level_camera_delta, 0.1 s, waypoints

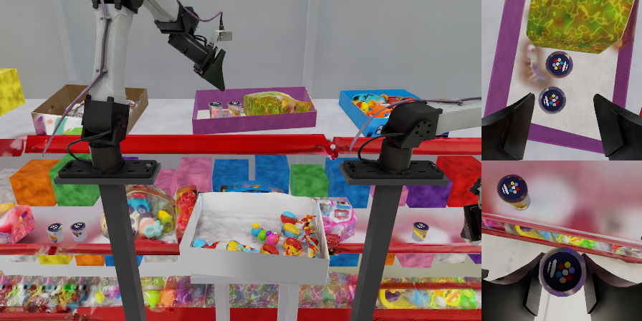R 690 666 871, -10 56 82, 98 -7 17, 45. L -69 276 1116, 75 63 21, 30 -4 -95, 74. Camera 763, 0 44 90, 100 0 0

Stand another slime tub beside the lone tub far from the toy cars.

R485507513505500510489 L513495511504498499501
